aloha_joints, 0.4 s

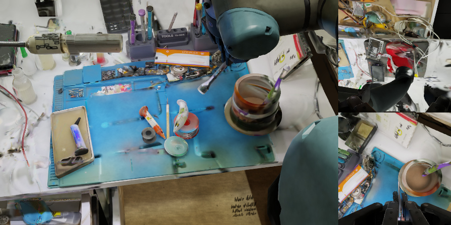R joints 92 -76 99 -124 -97 -118, 604 -176 173, 17 -12 -98, -86 -50 -9, 8. L joints 110 -114 106 -110 -100 18, 371 522 416, 48 -1 -88, 1 100 -1, 87. Camera -7 -3 845, 59 -5 -80, -13 -99 -4
[1.912, -1.996, 1.859, -1.913, -1.746, 0.313, 0.99, 1.610, -1.320, 1.734, -2.169, -1.694, -2.053, 0.09]

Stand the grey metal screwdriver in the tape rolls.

[1.912, -1.996, 1.859, -1.913, -1.746, 0.313, 0.99, 1.587, -1.364, 1.752, -2.225, -1.821, -2.146, 0.00]
